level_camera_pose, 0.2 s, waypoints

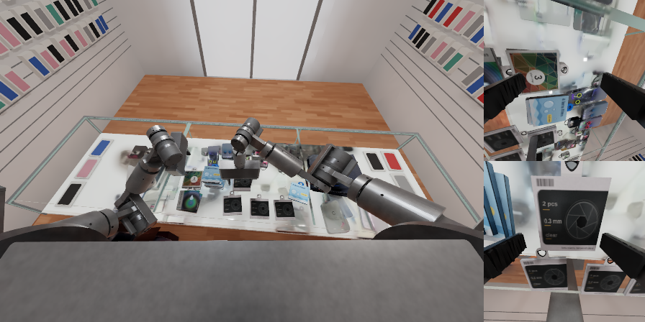R -7 723 362, 0 100 1, 100 0 1, 96. L -263 665 434, 0 97 26, 0 -26 97, 96. Base. Head 0 56. Camera 768, 0 83 56, 100 0 0
R498681341500600501600500501096 L434666359500597526500474597096 B500500500 E500500

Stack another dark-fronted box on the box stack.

R490682318500600500600500505096 L434666359500597526500474597095
